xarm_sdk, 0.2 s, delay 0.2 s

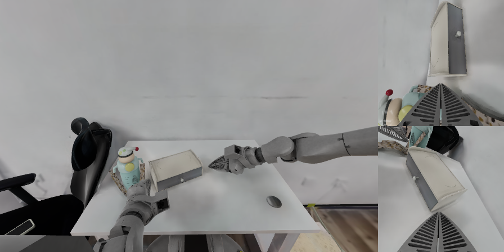R 328 -85 68, 43 66 -61, 88 -16 45, 0. L 217 197 88, 91 10 -40, -37 -19 -91, 0. Base. Camera -243 25 585, 89 0 -46, -1 -100 -1
right.set_servo_cartesian([327.9, -84.5, 68.3, 143.9, -40.5, 105.1])
right.set_gripper_position(0)
left.set_servo_cartesian([217.4, 197.2, 88.2, -113.5, -7.5, -80.3])
left.set_gripper_position(0)
base.move(0.0, 0.0, 0.0)

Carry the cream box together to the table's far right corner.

right.set_servo_cartesian([401.3, -63.3, 73.5, 141.8, -41.2, 106.7])
left.set_servo_cartesian([228.4, 195.9, 71.7, -114.1, -7.6, -80.4])
